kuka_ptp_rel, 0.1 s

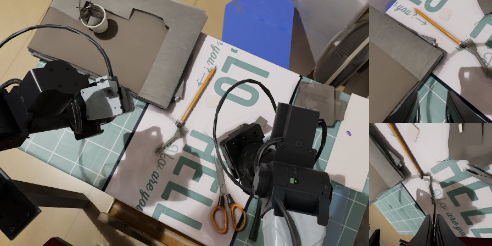R joints 31 122 110 -58 -25 53, 379 9 139, 4 52 -85, -29 -81 -51, 6. L joints -16 64 37 -19 2 19, 301 214 130, 65 -23 -72, -51 -83 -20, 26. Camera 239 -16 826, 17 16 -97, 69 -73 0

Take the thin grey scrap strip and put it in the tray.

R: PTP_REL {A1 1.53, A2 -0.22, A3 -2.23, A4 2.47, A5 6.26, A6 -2.04}
R: GRIP(3.4)
L: PTP_REL {A1 2.87, A2 3.06, A3 2.43, A4 -4.74, A5 0.01, A6 -1.80}
L: GRIP(26.9)
